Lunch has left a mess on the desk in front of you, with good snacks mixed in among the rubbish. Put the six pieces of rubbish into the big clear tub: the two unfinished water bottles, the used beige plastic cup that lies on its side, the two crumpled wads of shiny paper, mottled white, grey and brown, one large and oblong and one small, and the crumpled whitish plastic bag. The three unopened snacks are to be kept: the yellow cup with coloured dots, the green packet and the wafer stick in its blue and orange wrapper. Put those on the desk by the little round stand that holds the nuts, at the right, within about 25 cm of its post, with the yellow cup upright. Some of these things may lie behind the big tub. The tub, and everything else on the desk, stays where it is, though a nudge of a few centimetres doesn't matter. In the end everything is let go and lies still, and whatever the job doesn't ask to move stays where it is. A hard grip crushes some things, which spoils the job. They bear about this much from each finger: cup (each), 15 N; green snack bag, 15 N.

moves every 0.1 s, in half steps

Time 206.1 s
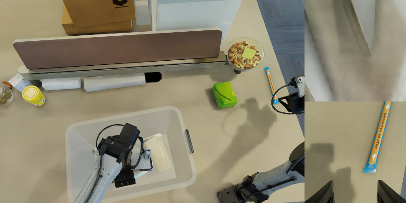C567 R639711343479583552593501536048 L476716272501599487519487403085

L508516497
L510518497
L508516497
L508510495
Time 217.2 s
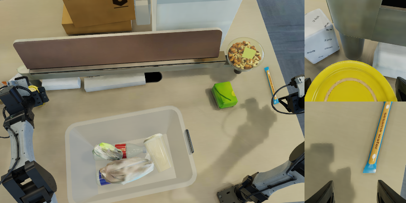C567 R639711343479583552593501536048 L367721356477560576596500529092

hold
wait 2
L499502497500500500495
L499500497500500500495
L501500498500500500495
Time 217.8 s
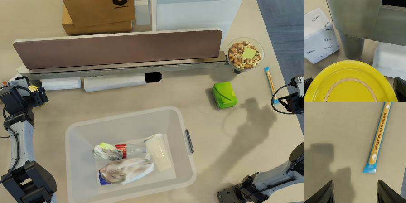C567 R639711343479583552593501536048 L367722356477560576596500529087

L501500498500500500495
L499500497500500500495
L501502498500500500495
L501502498500500500495
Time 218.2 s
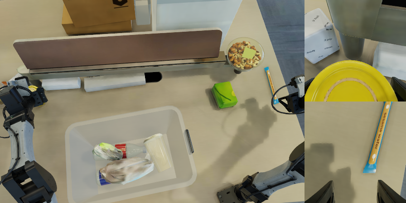C567 R639711343479583552593501536048 L367722356477560576596500529081

L501502498500500500495
L501502498498500499495
L501502498499500497495
L501502498499500497495
